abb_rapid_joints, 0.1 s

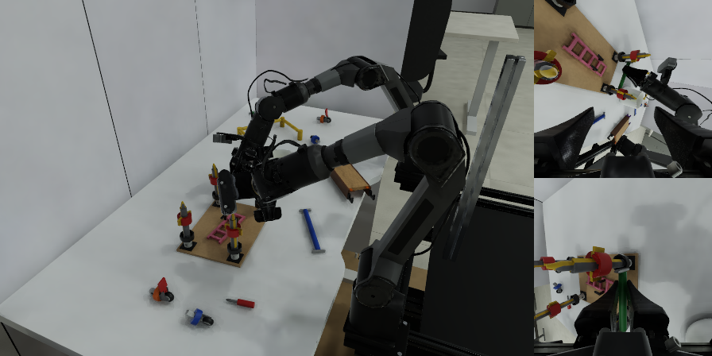R joints 42 129 -105 19 42 29, 394 93 61, 22 49 -84, 7 -87 -49, 12. L joints 8 73 -38 -67 55 13, 277 183 151, 41 -70 -59, 37 -46 81, 98. Camera -31 842 643, 34 -77 -55, -91 -41 0
T_ROB_R: MoveAbsJ [42.3,129.4,-104.7,18.9,41.6,28.9], vmax, fine, tool0;
T_ROB_R: g_MoveTo 12.1;
T_ROB_L: MoveAbsJ [7.6,72.9,-37.8,-66.6,54.7,12.9], vmax, fine, tool0;
T_ROB_L: g_MoveTo 98.4;

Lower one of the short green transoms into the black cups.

T_ROB_R: MoveAbsJ [42.2,129.3,-104.6,19.6,41.4,28.4], vmax, fine, tool0;
T_ROB_R: g_MoveTo 0.0;
T_ROB_L: g_MoveTo 99.4;
